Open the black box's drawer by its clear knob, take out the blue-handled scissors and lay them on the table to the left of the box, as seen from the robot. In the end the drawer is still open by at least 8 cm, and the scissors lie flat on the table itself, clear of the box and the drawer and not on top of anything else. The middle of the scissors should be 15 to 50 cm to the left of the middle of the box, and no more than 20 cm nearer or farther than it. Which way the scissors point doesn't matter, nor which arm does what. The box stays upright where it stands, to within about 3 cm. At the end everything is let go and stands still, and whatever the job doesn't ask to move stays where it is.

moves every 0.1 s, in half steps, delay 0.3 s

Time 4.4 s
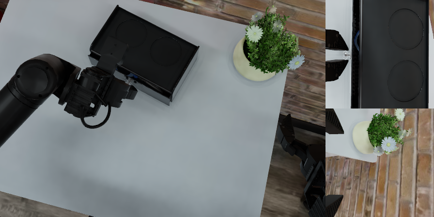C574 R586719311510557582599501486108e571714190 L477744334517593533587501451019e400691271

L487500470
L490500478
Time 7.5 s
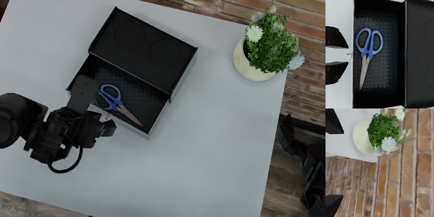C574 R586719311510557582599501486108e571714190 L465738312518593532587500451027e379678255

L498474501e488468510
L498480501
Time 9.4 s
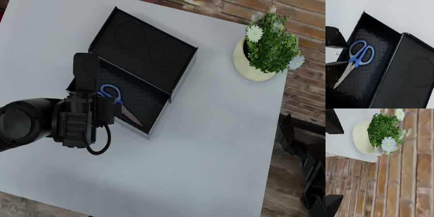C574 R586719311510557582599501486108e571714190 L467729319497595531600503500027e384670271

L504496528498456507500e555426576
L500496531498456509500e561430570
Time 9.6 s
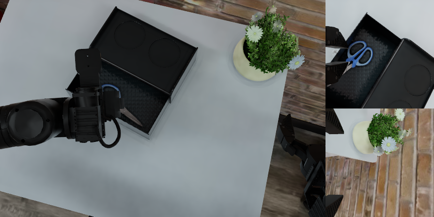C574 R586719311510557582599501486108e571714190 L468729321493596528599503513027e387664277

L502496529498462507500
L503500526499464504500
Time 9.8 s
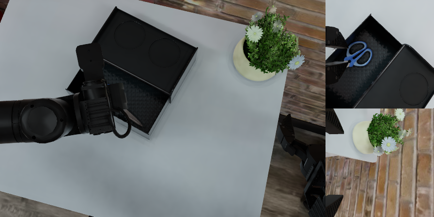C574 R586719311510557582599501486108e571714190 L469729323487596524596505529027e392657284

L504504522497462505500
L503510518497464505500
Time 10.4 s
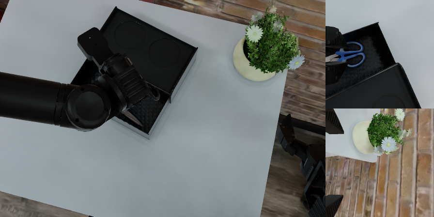C574 R586719311510557582599501486108e571714190 L470730328476596514578511562027e407648296

L499516502498488501500e524478512
L496510507501490504500
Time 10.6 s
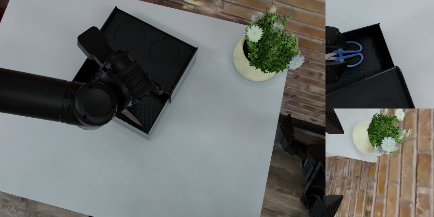C574 R586719311510557582599501486108e571714190 L469732329474596511573512567027e410648298

L495512505501490502500
L498514501500492500500
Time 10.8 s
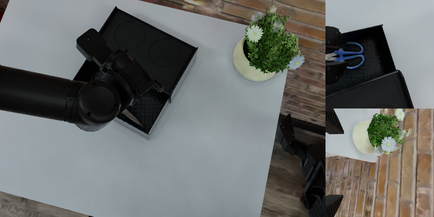C574 R586719311510557582599501486108e571714190 L469734329473596509570513570027e412647299

L498510501500494500500
L500508500
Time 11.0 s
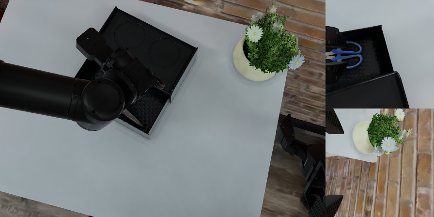C574 R586719311510557582599501486108e571714190 L468734330472596509568513572027e413646299

L501508502
L500510500
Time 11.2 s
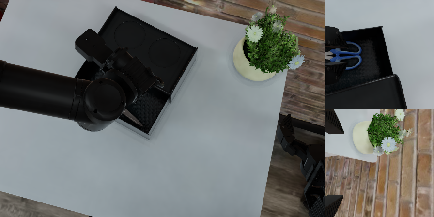C574 R586719311510557582599501486108e571714190 L468735330472596508566513574027e414647299

L500510500e507496502
L500508500500498500500e507496502
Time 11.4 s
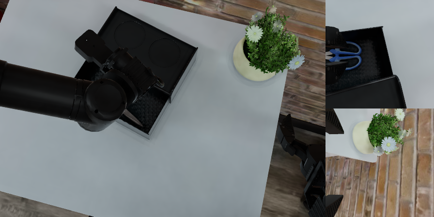C574 R586719311510557582599501486108e571714190 L468736330472596507565513574027e414647299

L499504504
L501504502
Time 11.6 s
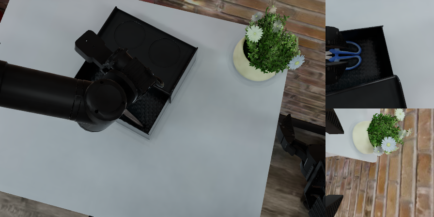C574 R586719311510557582599501486108e571714190 L467737329472596507565513574027e414647300

L500506500
L500508500
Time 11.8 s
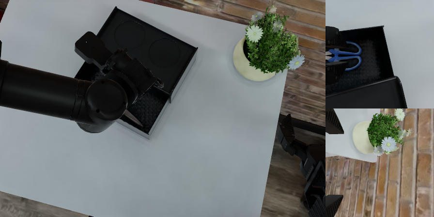C574 R586719311510557582599501486108e571714190 L467738330472596507565513575027e414647300

L500508500
L500508500
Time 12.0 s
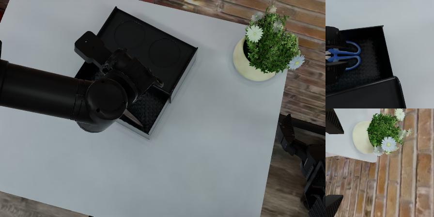C574 R586719311510557582599501486108e571714190 L467738330472596507564513575027e414647300

L501508502
L499506502
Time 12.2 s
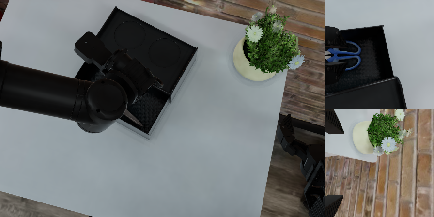C574 R586719311510557582599501486108e571714190 L467739330472596507564513575027e414648300

L500506500
L500508500
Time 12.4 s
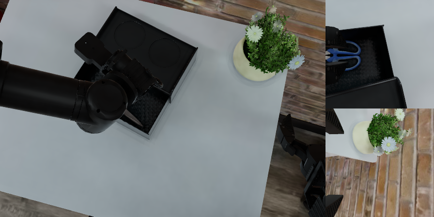C574 R586719311510557582599501486108e571714190 L467739330472596507564513575027e414648300

L498508501
L499504502
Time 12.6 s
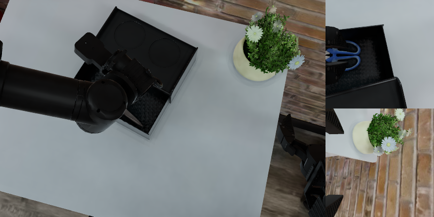C574 R586719311510557582599501486108e571714190 L467739330472596507564513575027e414648300

hold
hold
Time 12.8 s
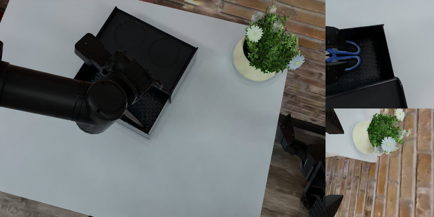C574 R586719311510557582599501486108e571714190 L467740330472596507565513575027e414648300

hold
L499512502498498501500
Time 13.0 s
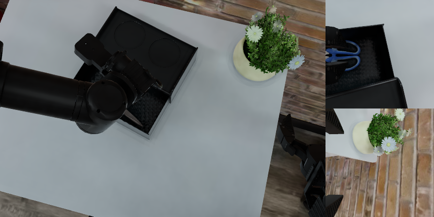C574 R586719311510557582599501486108e571714190 L467740330472596507565513575027e414648300

L497524503
L498524501
L498522499
L498518501
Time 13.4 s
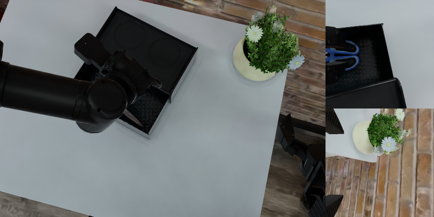C574 R586719311510557582599501486108e571714190 L466743330471596506564514576027e415649300

L496514499
L498508501
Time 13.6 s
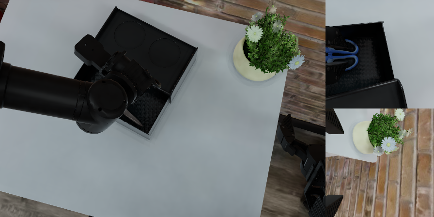C574 R586719311510557582599501486108e571714190 L466744330472596506564514576027e415650300

L500506500
L500504500500500500473
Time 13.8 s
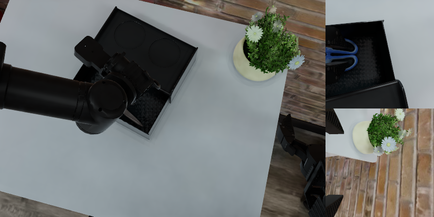C574 R586719311510557582599501486108e571714190 L465746330472596506564514576027e415651300

L500502500500500500473
L500502500500500500482
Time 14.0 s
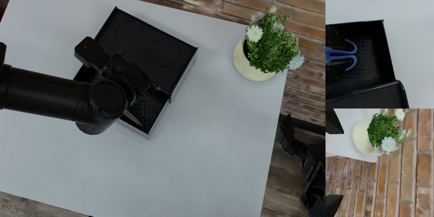C574 R586719311510557582599501486108e571714190 L465746330472596506564514576027e415651300

L500502500500500500482
L500500500500500500482
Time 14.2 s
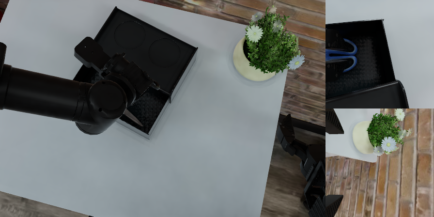C574 R586719311510557582599501486108e571714190 L465747330472596506564514576020e415651300

L504488499
L508478498
L510470499
L511472501
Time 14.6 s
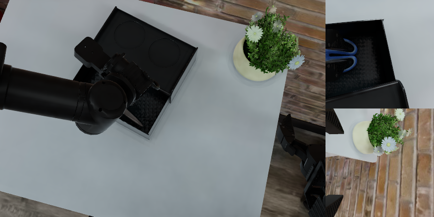C574 R586719311510557582599501486108e571714190 L465746330471596506564515576020e415651300

L509470502
L506468500
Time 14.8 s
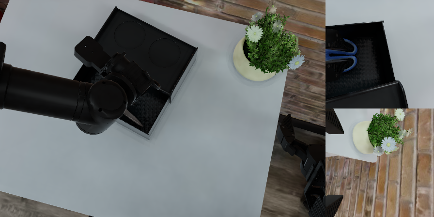C574 R586719311510557582599501486108e571714190 L465745330471596506564515576020e415651300

L506466500
L504466501
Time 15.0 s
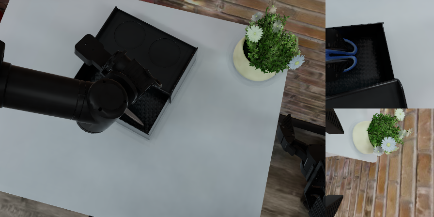C574 R586719311510557582599501486108e571714190 L466742330471596506564515576020e415649300

L504466501
L503470503
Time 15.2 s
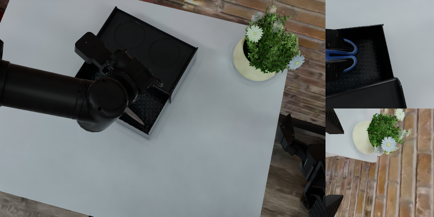C574 R586719311510557582599501486108e571714190 L467739330471596506564515576020e415648300

L502470501
L502466501
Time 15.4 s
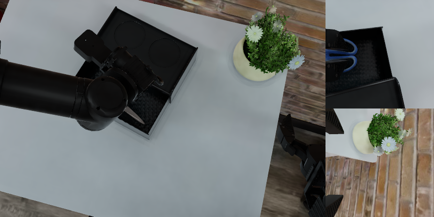C574 R586719311510557582599501486108e571714190 L467736330471596506564515576020e414646300

L504464501
L502472501
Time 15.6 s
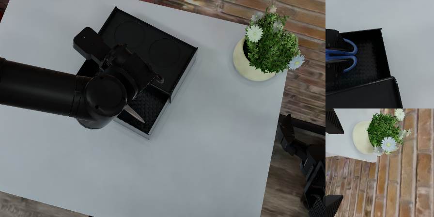C574 R586719311510557582599501486108e571714190 L467733330471596506564515576020e414645300

L502484501
L502492501
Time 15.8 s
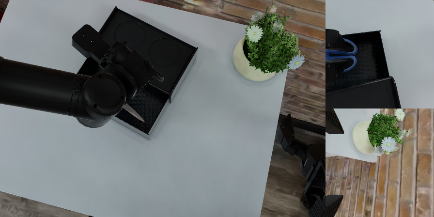C574 R586719311510557582599501486108e571714190 L467730330471596506564515576020e413643299

L502496499
L502496499
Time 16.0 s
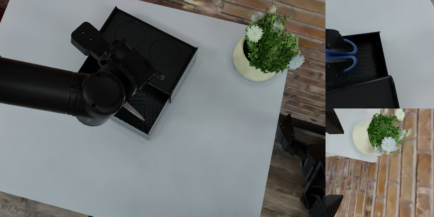C574 R586719311510557582599501486108e571714190 L467729330471596506564514576020e413643299

L502496501
L501496502
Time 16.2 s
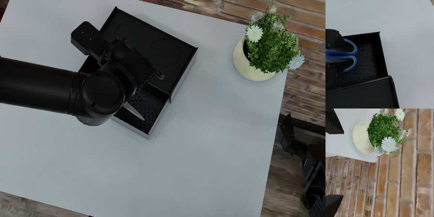C574 R586719311510557582599501486108e571714190 L467729330471596506564514576020e413643299

hold
hold
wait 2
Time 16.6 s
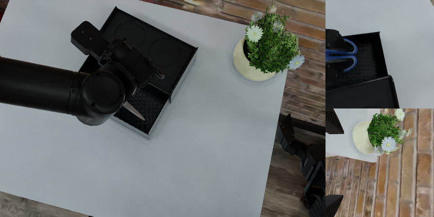C574 R586719311510557582599501486108e571714190 L467728330472596506564514576020e413642299

L488500503500504500490
L477500507500508500490
L471500508500508500490
L481500505500506500490
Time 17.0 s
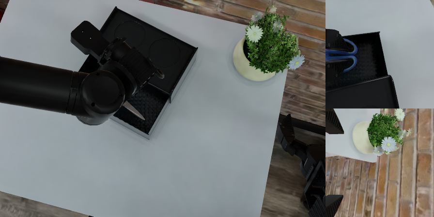C574 R586719311510557582599501486108e571714190 L467728330472596506564514575020e412642299

L481502507502506501490
L476502509502510501490
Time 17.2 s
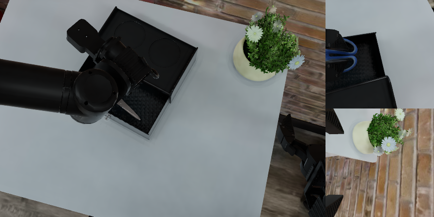C574 R586719311510557582599501486108e571714190 L464728331472596506566515573020e410642298

L471502508500510500490
L471500508500510500490
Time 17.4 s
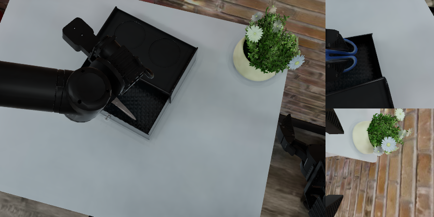C574 R586719311510557582599501486108e571714190 L462728332472596508568514572020e407642296

L472500510500510500490e472486483
L471502508500508500490e474486482
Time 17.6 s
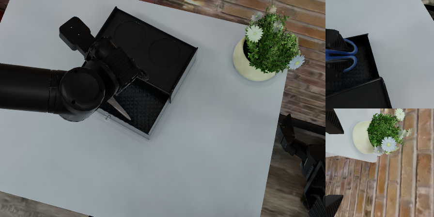C574 R586719311510557582599501486108e571714190 L460728332472596508570514570020e404641295

L473500508502508499490
L473502508502508499490
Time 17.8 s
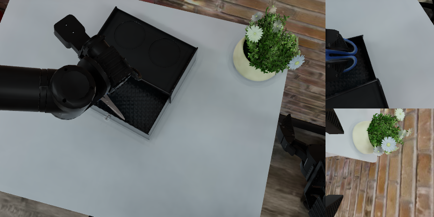C574 R586719311510557582599501486108e571714190 L457728333473596510574514566020e401640293

L473502508500510500490
L472502510500510500490
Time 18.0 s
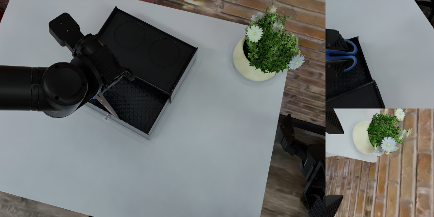C574 R586719311510557582599501486108e571714190 L454728334473596511575514564020e398640291

L470500511501508502490
L470502511501508502490
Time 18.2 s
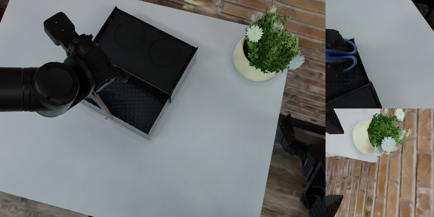C574 R586719311510557582599501486108e571714190 L451728334474596512578514561020e395640289

L470502511500510500490
L470502511500510500490e477492477
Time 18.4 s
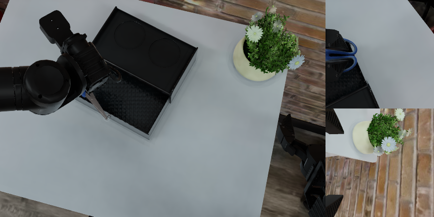C574 R586719311510557582599501486108e571714190 L448728336474596513580514559020e392640286

L477500507e485490485
L477500507500506500490
